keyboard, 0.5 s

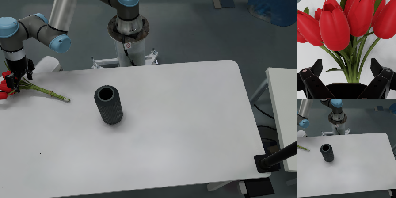R -555 927 559, -15 95 -28, 28 31 91, 87. Camera 987, 1 88 47, 100 -1 0

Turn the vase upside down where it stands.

> d7 r81 w12
